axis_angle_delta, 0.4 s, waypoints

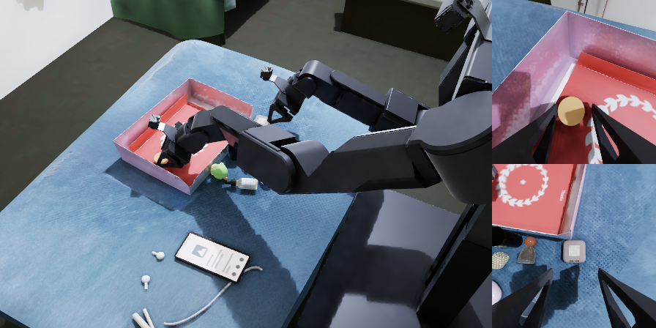R 454 -153 64, 51 6 -86, 11 -99 -1, 68. L 661 99 18, 65 23 -72, 36 -93 2, 54. Camera 75 741 928, 31 -59 -74, -88 -47 0

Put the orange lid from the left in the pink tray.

right position: 0.0 0.0 0.0; gripper: 6.9
left position: 0.2 -0.1 0.3; rotation: 0.93 -0.30 -0.22 2.1; gripper: 5.5
